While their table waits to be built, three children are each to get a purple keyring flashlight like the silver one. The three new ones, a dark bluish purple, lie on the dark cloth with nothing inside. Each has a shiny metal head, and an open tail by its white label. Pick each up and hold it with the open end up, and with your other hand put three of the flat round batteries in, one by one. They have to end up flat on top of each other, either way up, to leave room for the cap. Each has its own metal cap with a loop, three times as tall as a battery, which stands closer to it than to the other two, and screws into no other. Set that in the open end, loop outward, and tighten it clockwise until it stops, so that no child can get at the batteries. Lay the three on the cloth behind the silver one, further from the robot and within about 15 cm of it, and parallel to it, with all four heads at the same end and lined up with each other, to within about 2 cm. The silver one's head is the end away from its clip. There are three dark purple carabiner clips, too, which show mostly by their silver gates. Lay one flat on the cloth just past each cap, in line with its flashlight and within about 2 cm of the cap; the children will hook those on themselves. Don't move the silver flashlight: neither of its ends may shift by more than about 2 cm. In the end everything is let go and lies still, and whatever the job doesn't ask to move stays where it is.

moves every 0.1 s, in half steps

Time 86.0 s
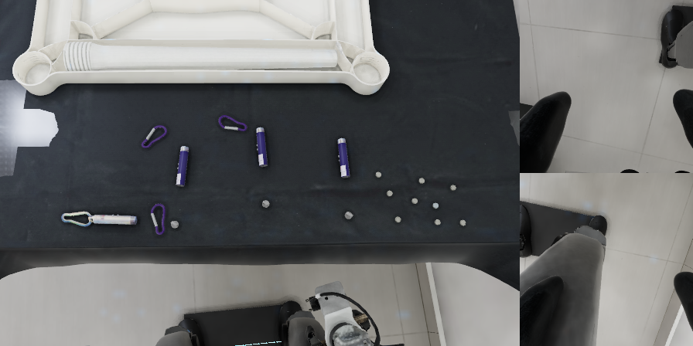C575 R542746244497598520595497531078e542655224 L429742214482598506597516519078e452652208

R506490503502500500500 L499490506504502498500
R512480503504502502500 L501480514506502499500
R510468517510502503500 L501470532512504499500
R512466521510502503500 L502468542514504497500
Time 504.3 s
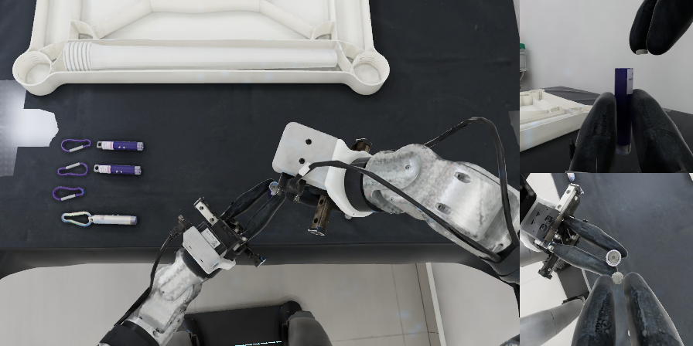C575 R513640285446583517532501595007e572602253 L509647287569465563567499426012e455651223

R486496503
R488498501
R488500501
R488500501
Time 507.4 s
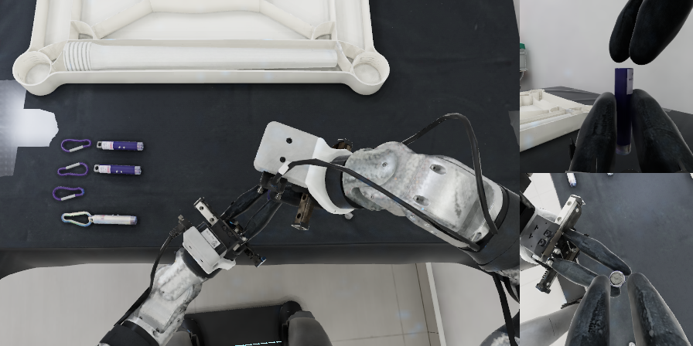C575 R508642286446582517530501595012e569604257 L509647287569465563567499426012e455651223

hold
hold
hold
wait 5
R512494497
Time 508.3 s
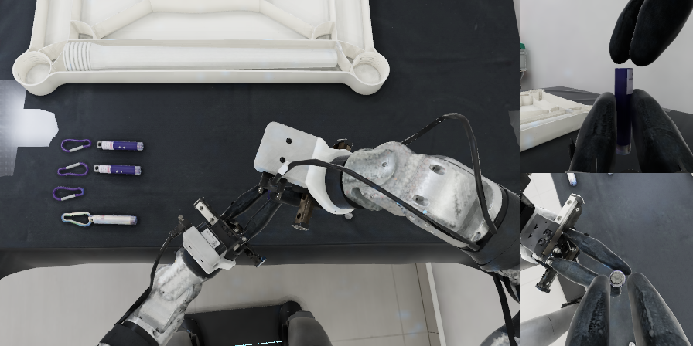C575 R509642286446582516530501595012e569604256 L509647287569465563567499426012e455651223

R523490494
R529488493
R527488491
R519490492
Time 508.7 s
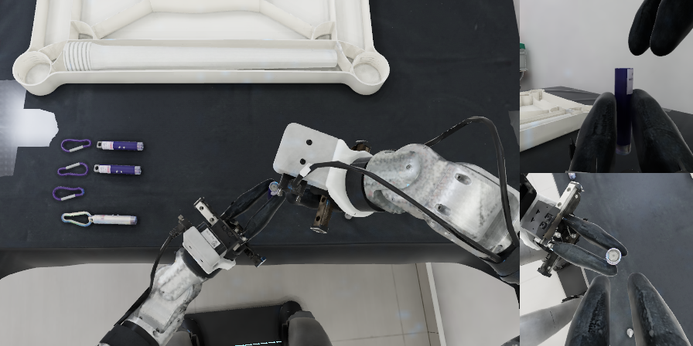C575 R514640285446583517531501595012e573602253 L509647287569465563567499426012e455651223

R519502494
R519512494500502502500
R526516496
R524514496
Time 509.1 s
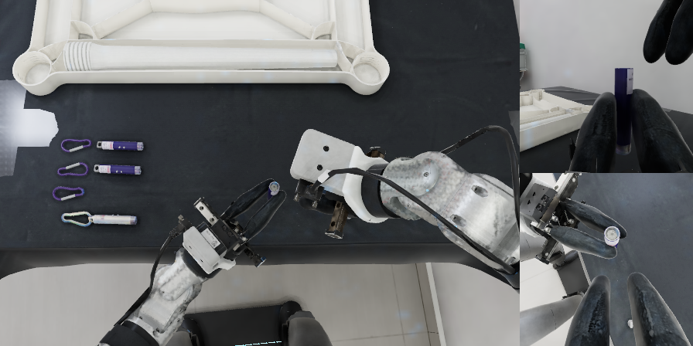C575 R518642284446583517532501595012e576602249 L509647287569465563567499426012e455651223

R526514496502502502500
R526516496
R523516494
R518518496502502500500
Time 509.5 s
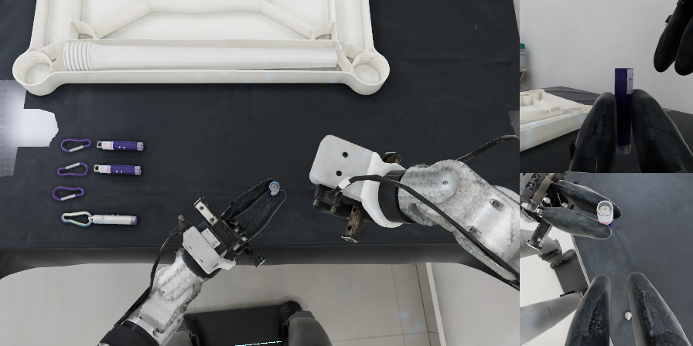C575 R522644284446582519533500594012e578601245 L509647287569465563567499426012e455651223

R520524496
R522526496500504500500
R524526498
R524526498500504500500
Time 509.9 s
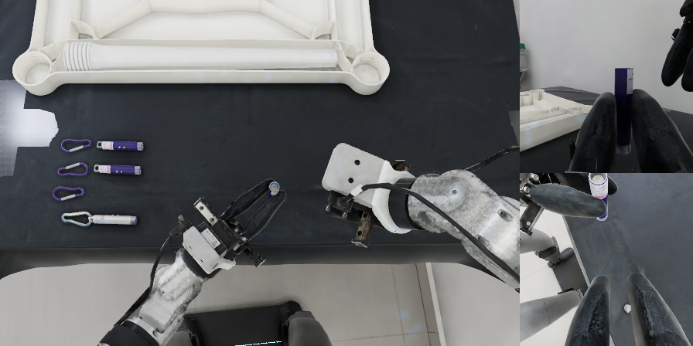C575 R526649283446582520535500594012e580601241 L509647287569465563567499426012e455651223

R524528498
R524528498498504500500
R522526498
R522526498498506500500
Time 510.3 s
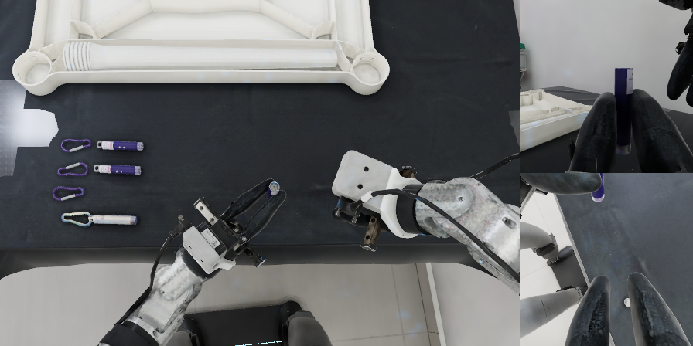C575 R529653283446582520535500594012e581601239 L509647287569465563567499426012e455651223

R524528498
R524530498
R524530500500504498500
R526530498
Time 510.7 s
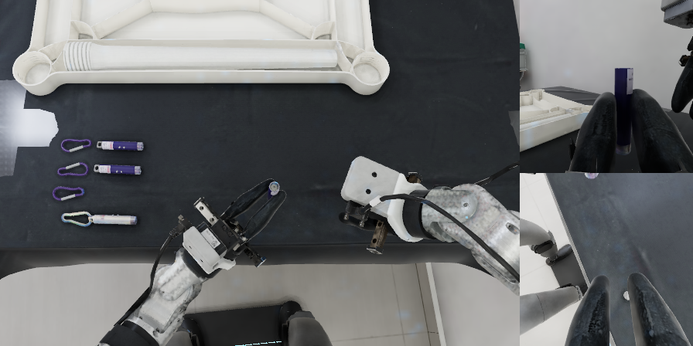C575 R532657282446582521537501593012e581601238 L509647287569465563567499426012e455651223

R526530498500506498500
R526530498500506500500
R524528498
R522526498500504500500
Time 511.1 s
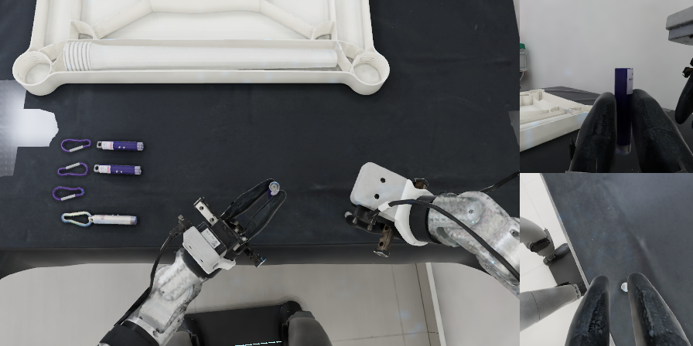C575 R535662282446581522538500592012e582602237 L509647287569465563567499426012e455651223

R522524498498504498500
R520524496
R518524498498504498500
R515522495
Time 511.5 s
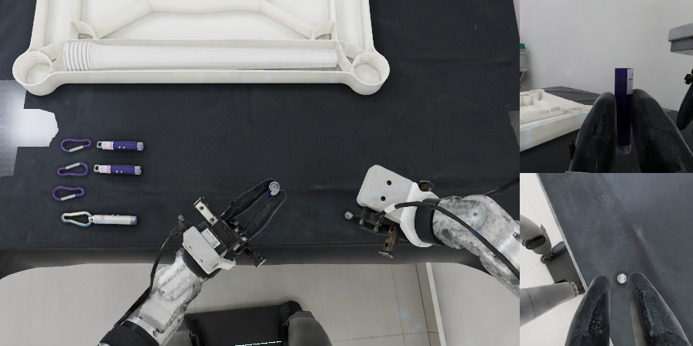C575 R538665282447582523539500592012e582602237 L509647287569465563567499426012e455651223

R515520495
R515518495498504500500
R513518495
R511516495
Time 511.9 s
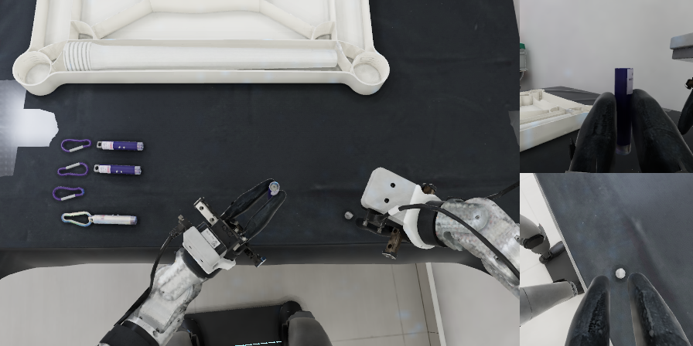C575 R540667282447581523540500591012e582603237 L509647287569465563567499426012e455651223

R511516495
R511516495
R511514493
R511514493498504500500
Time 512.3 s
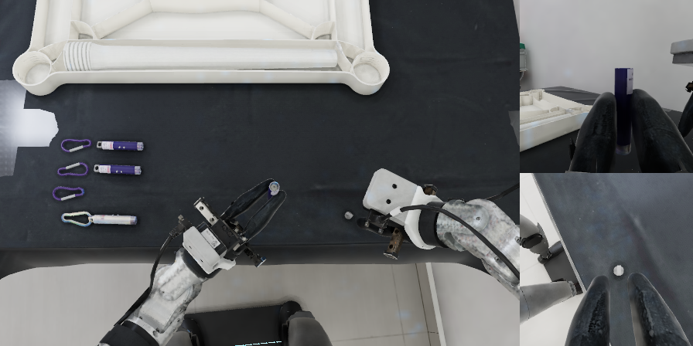C575 R540669282447581524541500591012e582604237 L509647287569465563567499426012e455651223

R509512493
R511512495
R509510495
R511512495
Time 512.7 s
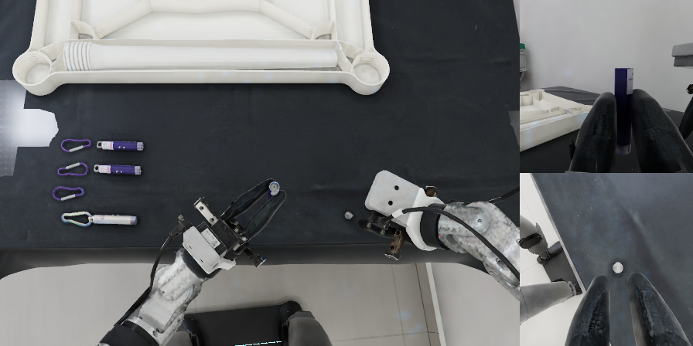C575 R541669282447581525541500591012e582604236 L509647287569465563567499426012e455651223

R509512495
R509512495
R509512493
R509512493
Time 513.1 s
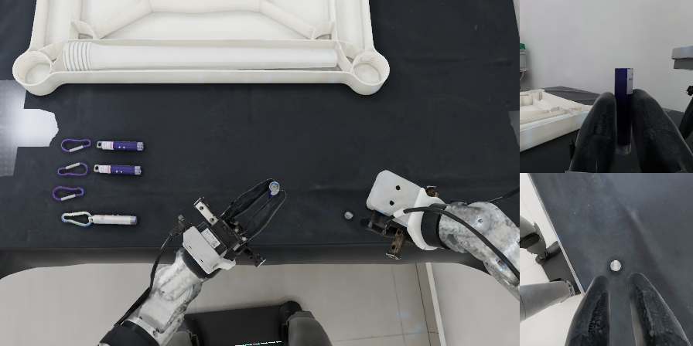C575 R542670283447581525542499591012e582605237 L509647287569465563567499426012e455651223

R509512493
R507512493
R507512493
R507510493
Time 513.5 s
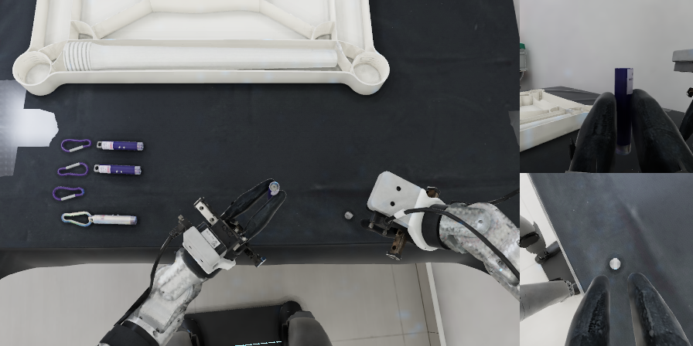C575 R542671283447581525542499591012e582605237 L509647287569465563567499426012e455651223

R507510493
R507508493
R505508492
R505506492
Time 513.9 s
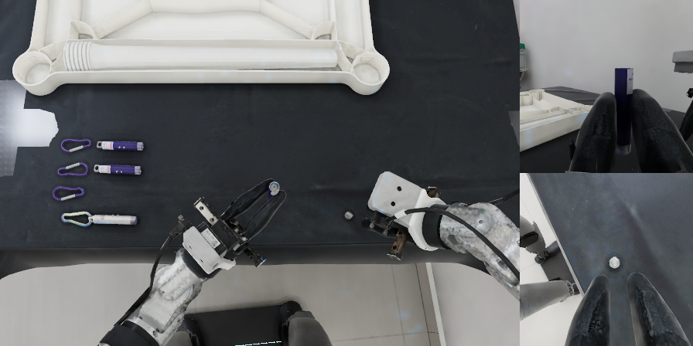C575 R543671283447581525542499591012e582605237 L509647287569465563567499426012e455651223

R505508492
R505506494
R502502496
hold
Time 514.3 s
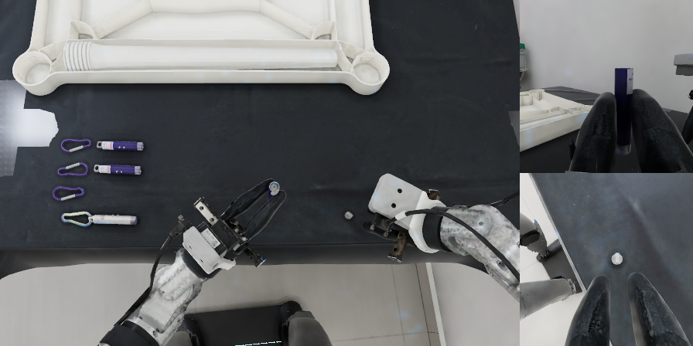C575 R543672282448582524542500591012e582606237 L509647287569465563567499426012e455651223

hold
R500506502500502498500
R495512506
R491516505
R489514507
R493512509
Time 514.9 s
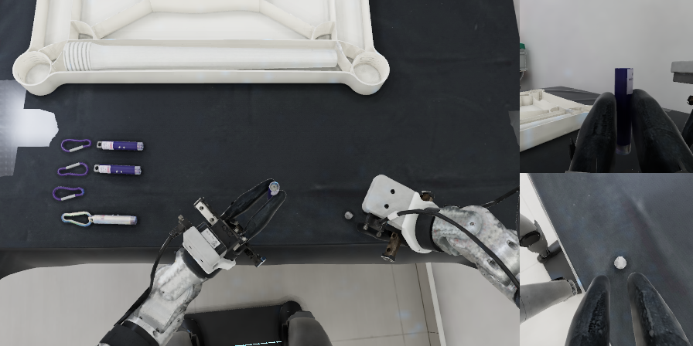C575 R542675282448582524543501590012e582608238 L509647287569465563567499426012e455651223

R493510509
R493510507
R493508507
R493506507
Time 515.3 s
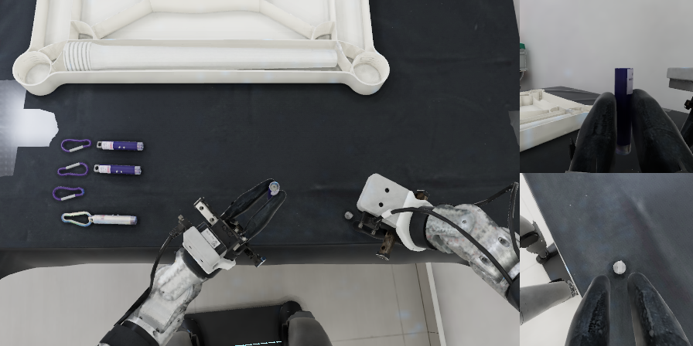C575 R541677283448582524543501590012e581610239 L509647287569465563567499426012e455651223

R493506505
R493504505
R493504505
R495504506
